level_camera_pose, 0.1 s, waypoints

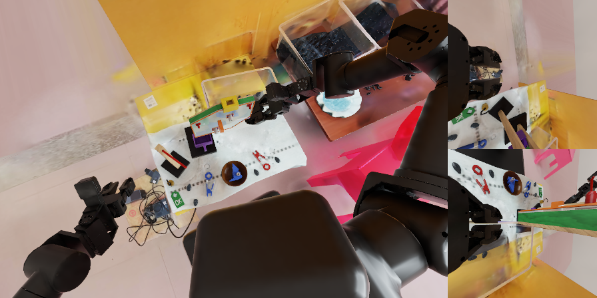R 98 773 343, -70 71 -11, -25 -10 96, 3. L -360 769 89, -16 77 62, 97 0 25, 27. Camera 900, 1 96 27, 100 -1 0
R525693336430571489475490596003 L410692272484577562597500525027

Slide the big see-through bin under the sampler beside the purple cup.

R529693321430571489476491597000 L410692272484577562597500525028
